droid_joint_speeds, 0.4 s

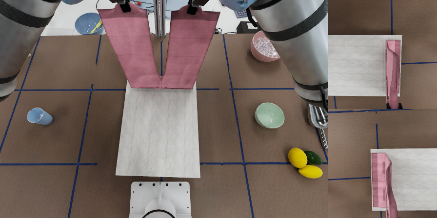R joints 62 -21 99 -134 134 135, 557 -89 522, 1 17 -98, -100 4 0, 12. L joints -62 -161 -96 -48 -137 -131, 565 75 524, -1 -17 -98, 100 -4 0, 12. Camera 193 -18 797, 34 0 -94, -1 -100 0

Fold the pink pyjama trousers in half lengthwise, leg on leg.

[-0.08, -0.10, 0.08, 0.09, -0.04, 0.09, 1.00, 0.08, 0.10, -0.08, -0.09, 0.05, -0.09, 1.00]
